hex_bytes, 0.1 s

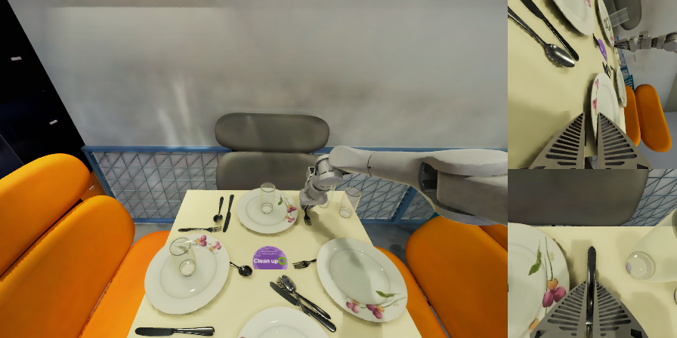R 231 668 646, 1 91 41, 100 0 -1, 8. L -101 641 48, 71 42 57, 47 -88 8, 20. Base. Camera 692, 0 58 82, 100 0 0

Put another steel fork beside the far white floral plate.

800800800800800800CC4800800800800800800D7C800800800
